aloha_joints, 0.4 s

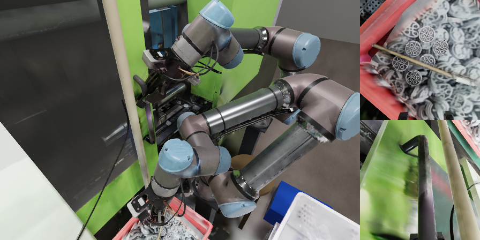R joints 161 -66 57 -122 -105 17, 195 477 467, 46 53 -71, -76 65 -1, 21. L joints 145 -129 142 -120 -92 7, 61 612 146, 20 22 -96, -75 66 0, 39. Camera -177 767 780, 47 -60 -64, -79 -62 0
[2.534, -2.245, 2.485, -2.096, -1.604, 0.125, 0.45, 2.815, -1.160, 0.989, -2.135, -1.833, 0.290, 0.24]

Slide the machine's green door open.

[2.536, -2.230, 2.514, -2.078, -1.596, 0.113, 0.45, 2.823, -1.183, 0.993, -2.113, -1.838, 0.295, 0.43]
